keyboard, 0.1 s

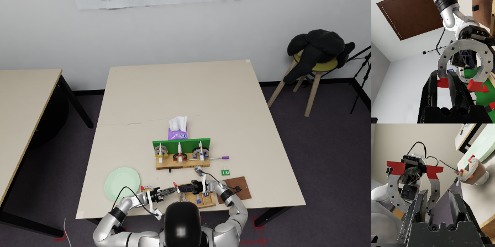R -40 1023 326, -98 -14 -15, -19 86 47, 29. L -57 959 303, 95 1 30, -10 96 27, 14. Camera 1150, -1 82 57, 100 1 0

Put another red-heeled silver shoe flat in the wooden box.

R> d1 L> x14
